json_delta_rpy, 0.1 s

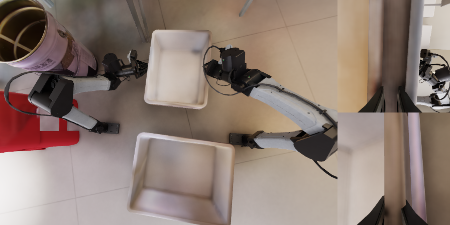R 371 -148 166, 60 43 -68, -2 -84 -54, 16. L 366 160 139, 32 -94 -15, 5 -14 99, 16. Camera 55 -1 715, 11 5 -99, 8 -100 -4

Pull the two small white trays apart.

{"right": {"position": {"x": -0.2, "y": 0.2, "z": 1.5}, "rotation": {"roll": 0.7, "pitch": -0.1, "yaw": 0.1}, "grip": 0.00}, "left": {"position": {"x": 0.5, "y": -0.3, "z": 1.6}, "rotation": {"roll": -0.2, "pitch": -0.1, "yaw": -0.1}, "grip": 0.47}}
